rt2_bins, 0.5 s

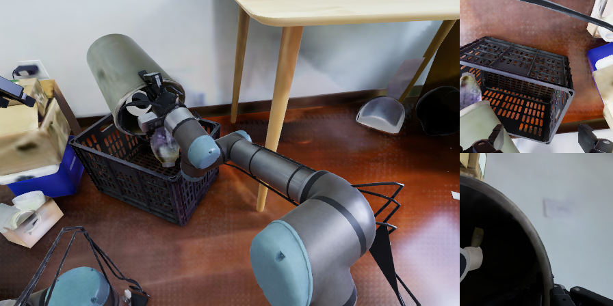R 467 385 548, 56 76 32, -19 -26 95, 5. L 284 636 525, 52 -13 -84, -2 99 -17, 88. Camera -109 -14 850, 72 18 -67, 25 -97 0

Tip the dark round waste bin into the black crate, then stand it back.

0 121 119 130 139 120 128 254 128 128 128 128 128 128 0
